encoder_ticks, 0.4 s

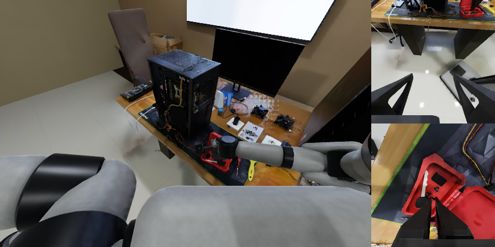R joints -29 39 -71 -115 -40 67 -61, 410 -100 33, 13 -8 -99, 99 2 13, 8. L joints 23 117 -55 -105 46 -64 -6, 200 397 87, 63 -48 -61, -61 -80 0, 89. Torso joints 658. Base. Camera 62 61 634, 70 0 -72, 0 -100 0
1713,2491,1238,744,1588,2808,1356,8,2304,3378,1427,856,2577,1319,1980,89,658,0,0,2048

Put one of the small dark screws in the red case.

1722,2486,1242,763,1587,2803,1359,3,2304,3378,1427,856,2577,1319,1980,90,658,0,0,2048
